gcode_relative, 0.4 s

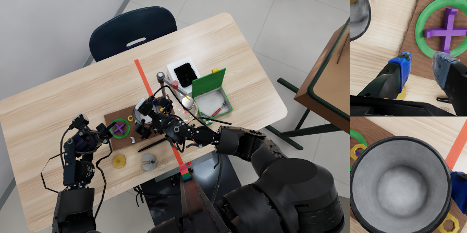R 325 42 127, 66 36 -66, 48 -88 0, 86. L 317 225 89, 23 -5 -97, 26 -96 10, 22. Camera 144 1 770, 18 -8 -98, -41 -91 0

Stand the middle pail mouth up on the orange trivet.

T1 G91 G1 X-0.7 Y-0.4 Z-1.5 A0.0 B0.0 C0.0 S64.6
T2 G91 G1 X1.9 Y0.0 Z1.4 A0.0 B-0.1 C-0.5 S22.3
